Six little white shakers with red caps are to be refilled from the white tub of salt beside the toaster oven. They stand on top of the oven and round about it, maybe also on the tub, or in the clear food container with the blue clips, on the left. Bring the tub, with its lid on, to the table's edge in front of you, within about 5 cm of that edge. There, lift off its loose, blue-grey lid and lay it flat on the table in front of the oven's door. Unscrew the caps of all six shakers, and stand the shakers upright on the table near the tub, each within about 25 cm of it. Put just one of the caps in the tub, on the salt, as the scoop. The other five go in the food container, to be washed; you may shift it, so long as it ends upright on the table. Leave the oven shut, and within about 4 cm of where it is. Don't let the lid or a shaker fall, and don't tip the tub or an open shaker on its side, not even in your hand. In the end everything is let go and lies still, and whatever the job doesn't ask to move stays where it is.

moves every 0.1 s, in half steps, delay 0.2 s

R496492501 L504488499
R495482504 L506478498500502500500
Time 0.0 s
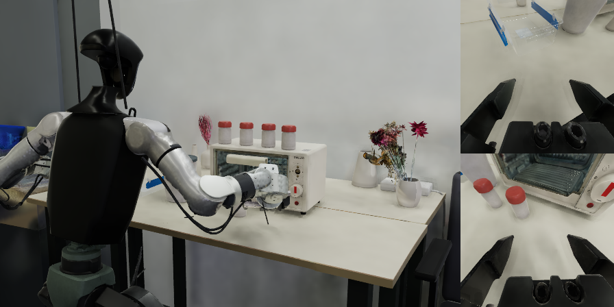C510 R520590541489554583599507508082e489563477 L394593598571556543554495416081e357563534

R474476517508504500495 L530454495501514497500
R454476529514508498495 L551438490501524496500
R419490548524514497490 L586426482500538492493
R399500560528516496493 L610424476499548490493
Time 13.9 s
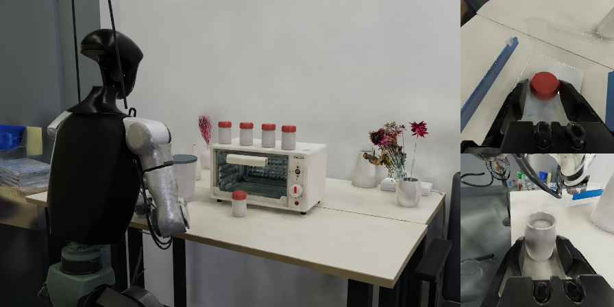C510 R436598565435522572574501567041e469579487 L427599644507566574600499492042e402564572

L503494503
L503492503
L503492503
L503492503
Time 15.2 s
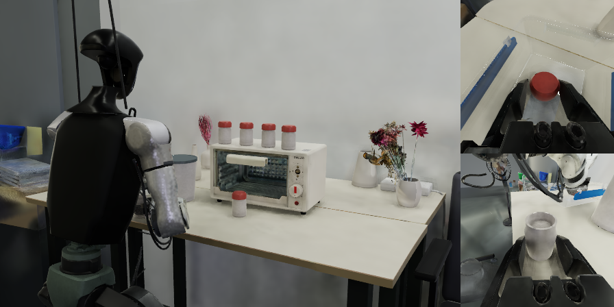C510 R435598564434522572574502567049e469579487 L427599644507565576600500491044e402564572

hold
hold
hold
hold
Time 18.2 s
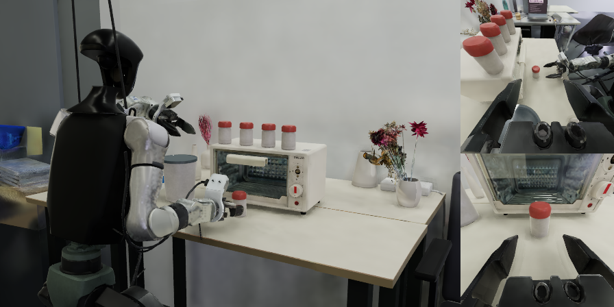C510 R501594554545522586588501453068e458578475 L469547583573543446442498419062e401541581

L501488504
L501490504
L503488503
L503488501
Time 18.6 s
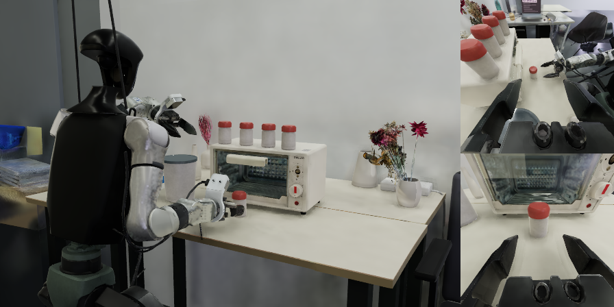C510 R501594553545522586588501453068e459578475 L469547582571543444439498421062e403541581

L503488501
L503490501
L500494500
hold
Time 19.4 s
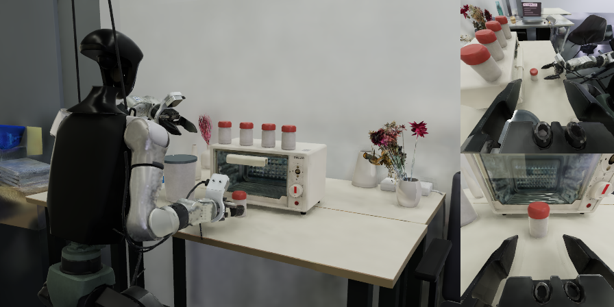C510 R501594553545522586588501453068e459578475 L469546582572541444439499421062e403540581

R503502510
R507504517
R517510535
R523514547
R527518554
R527522548
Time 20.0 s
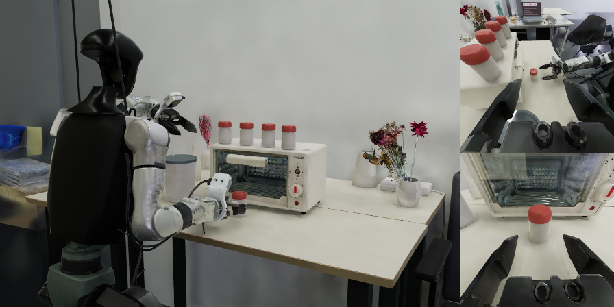C510 R503594558545521587589501454068e461579479 L469546582572541444439499421062e403540581

R521520533
R513512521
R505504509
R502500506
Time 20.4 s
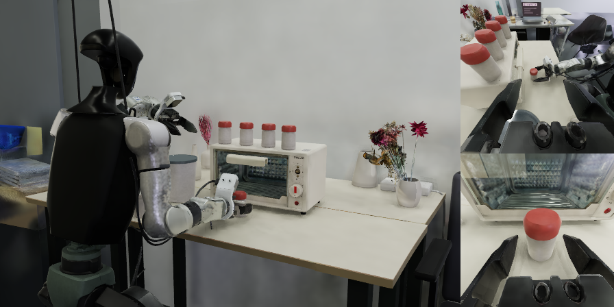C510 R507597566545523586588501453068e465580487 L469546582572541444439499420062e403540581

R499496504502500499462
R499496504502498499462
R499494504502498499476
R499494504502498499490
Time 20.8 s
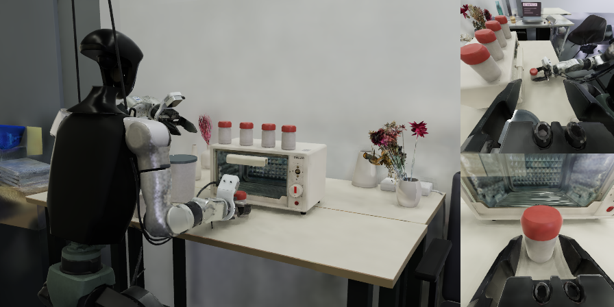C510 R508598566546523586588501453041e465580488 L469546582572541444439499420062e403540581

R501494502502500499490
R501496502502500499490
R501496502
R501496502
R498486501
R496476501500496500490
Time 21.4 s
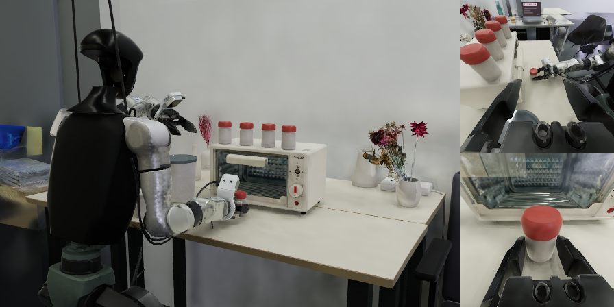C510 R508597567545523586588501453041e466580488 L469546582572541444439499420062e403540581

R483454507500480500490
R471442509499466503490
R447430518499440504490
R430426526501422504490
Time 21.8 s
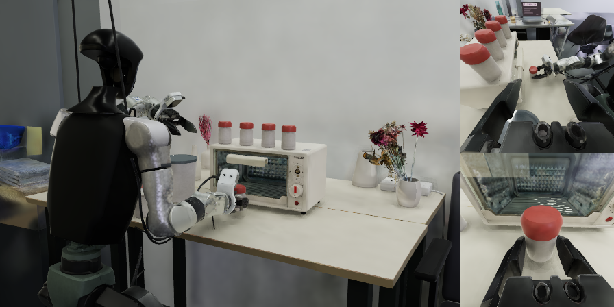C510 R507592568540522589591499459041e468579487 L469546582572541444439499420062e403540581

R422426526499410504490
R420430525500408506490
R421432522498408507490
R422438520496408508490
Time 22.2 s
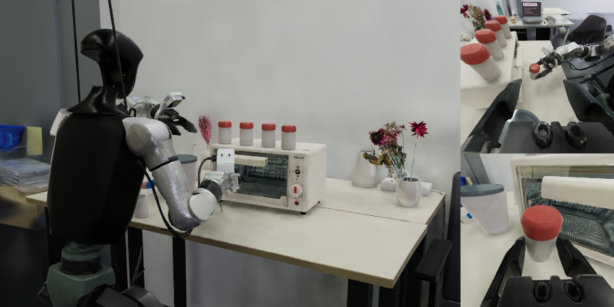C510 R493576573488521597599498513041e482573490 L469546582572541444439499420062e403540581

R428444516495414506490
R437450513494420506490
R457466509495442506490
R475478506495460506490
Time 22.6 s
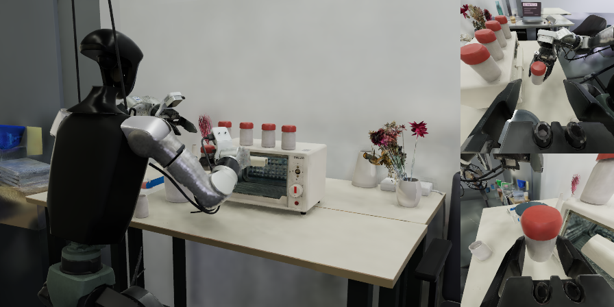C510 R481565577443521580581499558041e492565499 L469546582572541444439499420062e403540581

R492492500497482503490
R501494502499494503490
R504496501
R507494502
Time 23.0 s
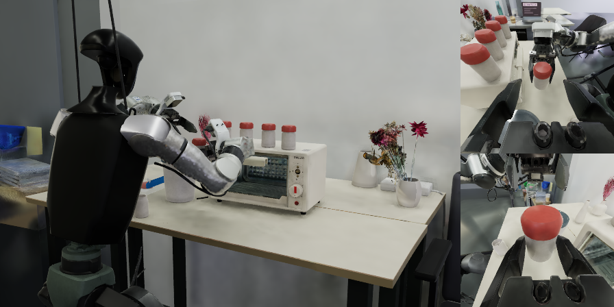C510 R475561578425522563565502576041e494560508 L469546582572541444439499420062e403540581

R505494503
R507494502
R505494503
R505494503
R503494501
R503496501
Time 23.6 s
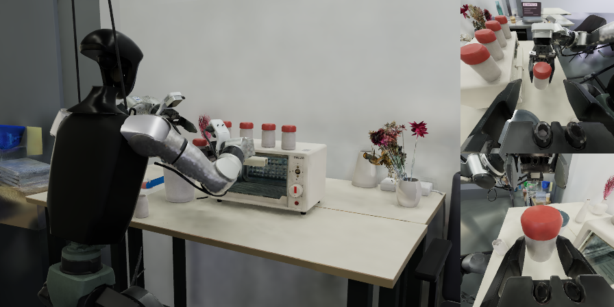C510 R476561578426521563565502576041e494560508 L469546582572541444439499420062e403540581

hold
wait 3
L509504495
L515508489
L530516476
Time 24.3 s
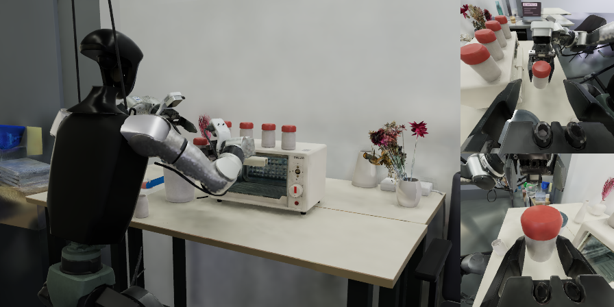C510 R476561578426521564566502575041e494560508 L469546582572541444439499421062e403541581

L542524466
L547528462
L544526466
L530520476
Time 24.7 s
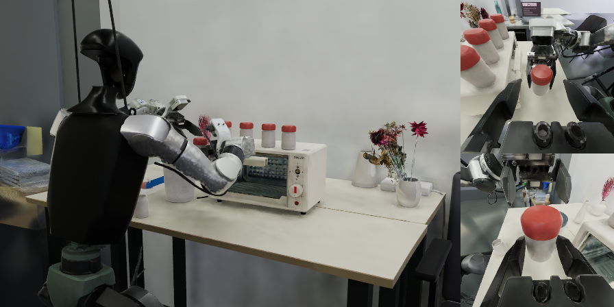C510 R476561578426521564566502576041e494560508 L476549577572540444439498421062e406543580

L521516485
L511510495
L506506498
L503502501503498501468
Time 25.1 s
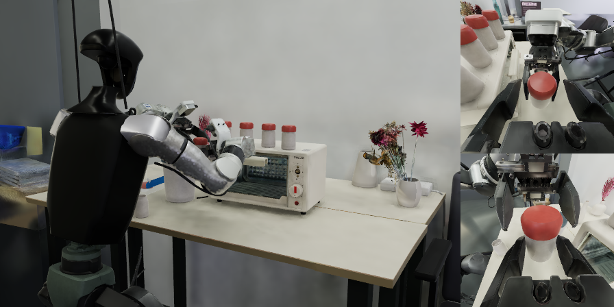C510 R476561578426521564565502576041e494560508 L480551574572540444439498421062e408544579

L503502501503498501468
L502502499503500501479
L499502498502502499489
L499502498500500500489
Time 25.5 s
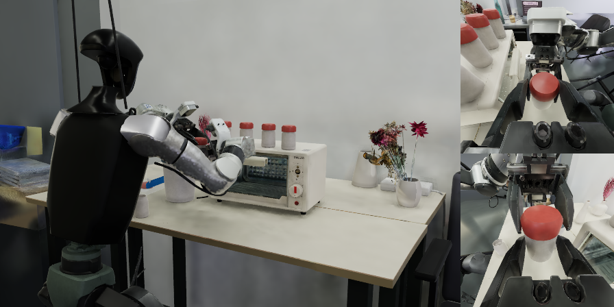C510 R476561578425521563565502576041e494560508 L480552574573540445440499420042e409545579

L499500498500500500489
hold
hold
R501500502500510500490 L500502500500492500490
R501500502500518500490 L500500500500482500490
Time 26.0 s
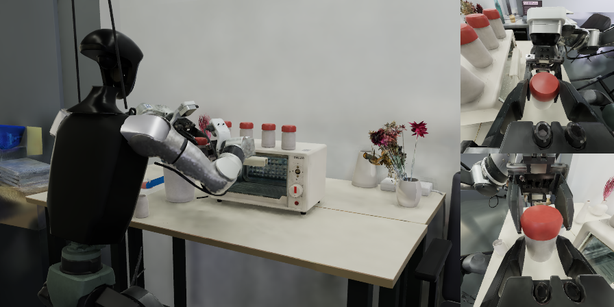C510 R476561578425521563565502576041e494560508 L480552574573541445440499420042e408545579

R503500501500530500490 L502500499500470500490
R505496503500538500490 L502496499498464501490
R505496503500546500490 L502494499498456501490
R505494503500548500490 L500494500498452501490
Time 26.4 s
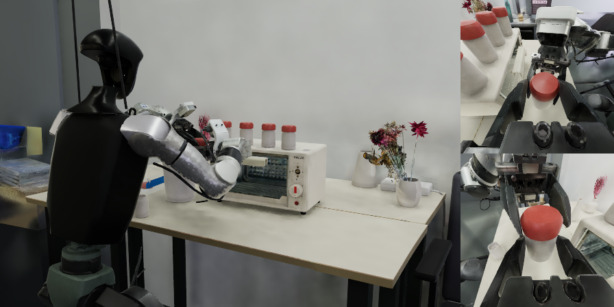C510 R476561578434521572574503568041e493562505 L481552574579541455451500413042e406547579

R504496501501550497490 L500494500498452501490
R506496500501550497490 L499494498497452499490
R506498498499548498490 L497496499498456501490
R503500497500544500490 L495496497500458500490
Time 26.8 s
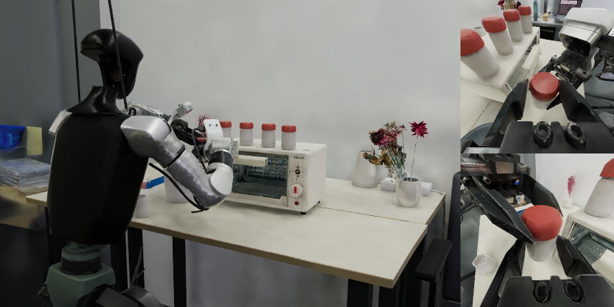C510 R477561579458522588590503543041e490567501 L481552575589541480479500402042e405551578

R503502497500536500490 L495498497499466503490
R503506497497530499490 L495502497498472501490
R501506497497518499490 L494492495499486503490e510498499
R499508496497508499490 L496484493e497480511
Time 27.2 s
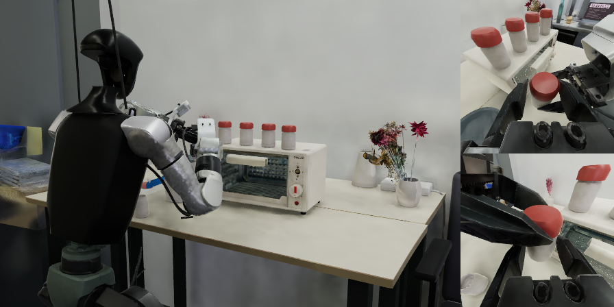C510 R478560579481521596598502519041e485571501 L482551576591541504504500400042e410556575

R501508497 L498480492
R503512497 L502480493
R501512497 L501488496
R499510498 L501494502e494488506
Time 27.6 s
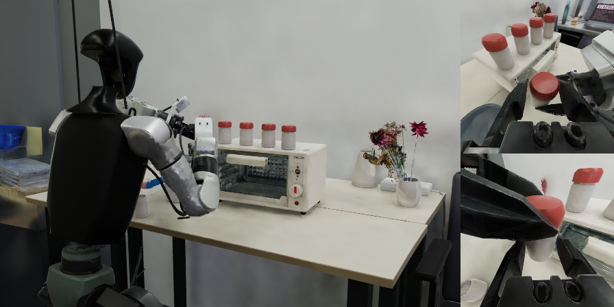C510 R478559579486521597599502514041e483572502 L481547575591541507508500400042e412555575

R497506499 Le489494505
R496506499
R496504499
hold
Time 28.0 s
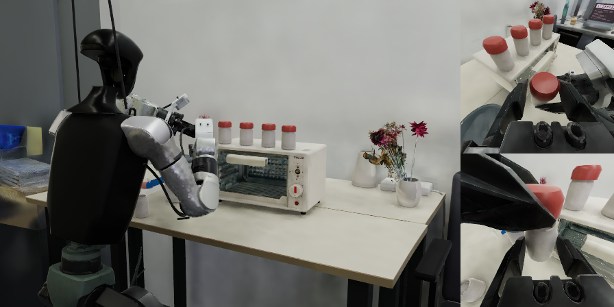C510 R478561579487522597599501513041e483573501 L481546575591542506507499400042e411553576

hold
hold
hold
R513506494 L493498511500496500490
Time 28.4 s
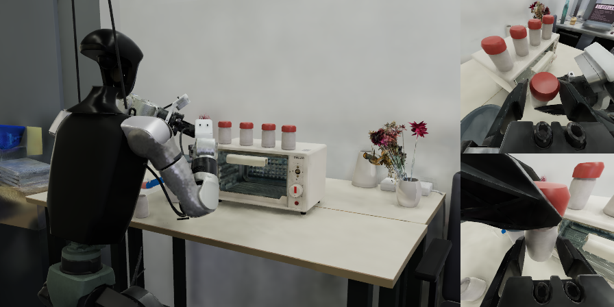C510 R478561579487522597599502513041e483573501 L481546575591542506508499400042e411553576

R525512486500502500490 L485496519
R560532471500508500490 L470498551496484499490
R588544460502512499490 L459502578494474500490e444486515
R616562449504514499490 L453510613490458501490e438486515
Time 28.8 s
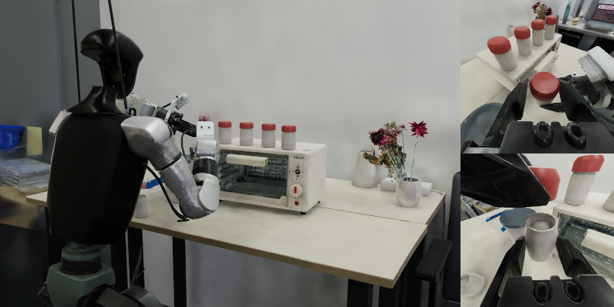C510 R480563577486523596599502513041e483573498 L480546577590542509510499401042e409552577

R628568448506516498490 L452514630488452502490
R637574443505518496490 L448526629484446503490
R639578442505518494490 L433534636487438504490
R625580445503516495490 L417546624486430509490
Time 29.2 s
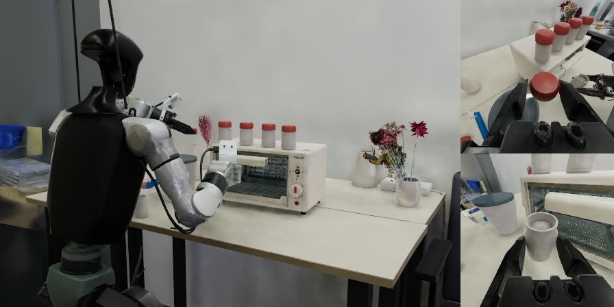C510 R498576569494523597600504506041e482573487 L472548596585544528534494406042e401550579

R610584449501514497490 L403552618486426510490
R573570465501510497490 L394564596481426514490
R547562475501508497490 L389572580480430517490
R521540487 L384582557474434518490e476520489
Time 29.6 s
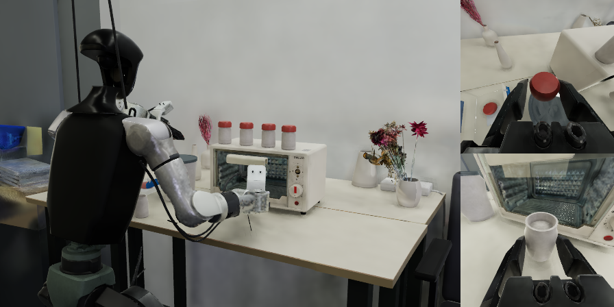C510 R519592560503522597600503497041e482573487 L455558620561554558573491432042e396553578

R515522493 L381590541469436522490e476520489
R510506497 L384594525467440521490
R507502496 L389596520467444521490
R505502496 L412598519472456517490
